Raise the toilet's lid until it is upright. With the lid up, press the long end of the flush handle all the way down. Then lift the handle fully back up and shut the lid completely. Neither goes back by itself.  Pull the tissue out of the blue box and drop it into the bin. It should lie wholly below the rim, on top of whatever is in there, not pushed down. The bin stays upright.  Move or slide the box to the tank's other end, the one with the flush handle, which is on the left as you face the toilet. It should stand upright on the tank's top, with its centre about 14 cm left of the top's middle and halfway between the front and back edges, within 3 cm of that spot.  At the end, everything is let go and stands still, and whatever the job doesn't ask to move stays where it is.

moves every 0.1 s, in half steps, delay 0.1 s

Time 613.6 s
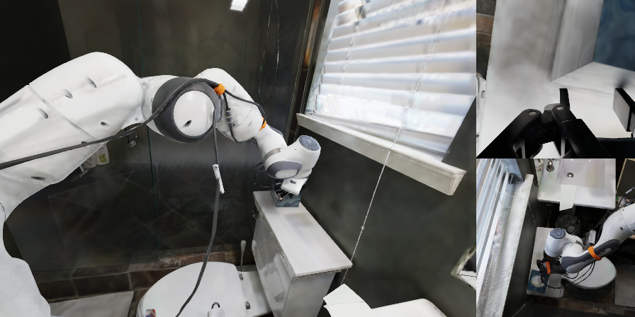C522 R562620434506589545593479529045e468516344

R523514511499506499500e503528514
R521514510499506499500e503526514
R516512510
R507510510
R504504507
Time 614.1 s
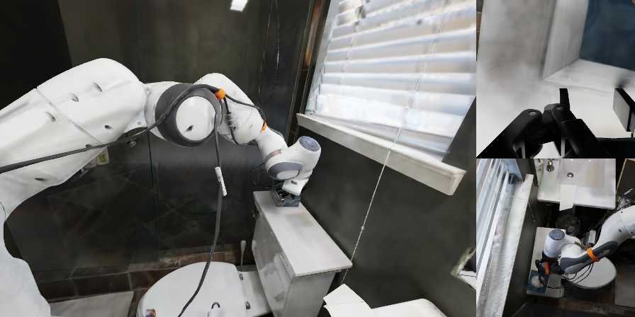C522 R565622435508589545594478528045e469519345

hold
hold
R496496499
R494496497
R494498497
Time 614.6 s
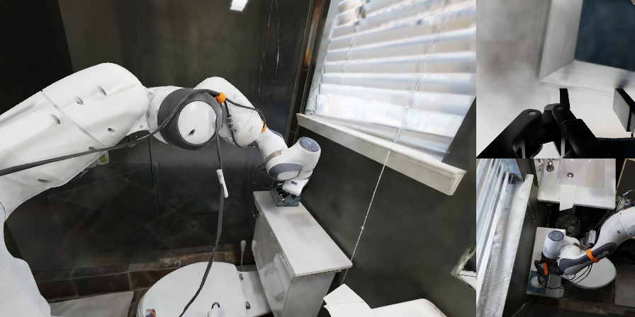C522 R565622436508589545594478527045e469520346

R494498497
R496498499
R496498499
R497496497
R497496497
R497472486491484486464
R495446473484470473464
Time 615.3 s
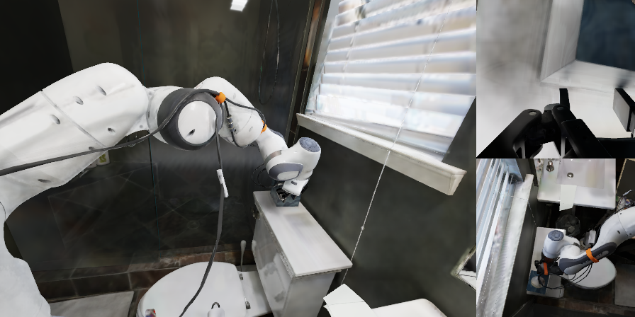C522 R565622436508589545594478527044e469520346

R495426465477456461466
R491414461474450455476
R491418466471446452485
R491426475471446452495
R494434486469444451500
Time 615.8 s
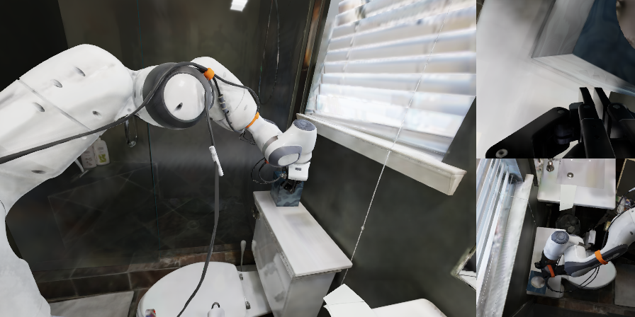C522 R566609434517591537577464553008e463512346

R497440492471444450500
R501446499471444450500
R504452504471444450500
R513462515471442450500
R520468528471442450500
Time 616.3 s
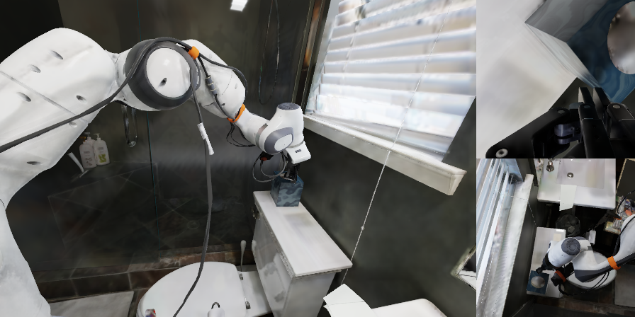C522 R567597435533590529544458579008e457505348

R529484545471442450500
R539496560471442450500
R551510574472444451500
R560518585474444450500
R567524592474444450500
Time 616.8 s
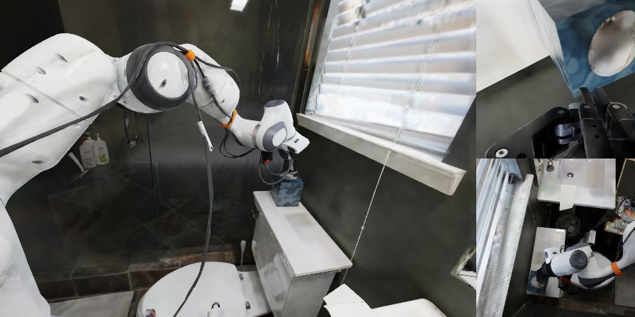C522 R571593442547584527506467594008e456508351

R568524596475444448500
R555518575481458459500
R541512553488472472500
R529506533495482482500
R522498524497486486500
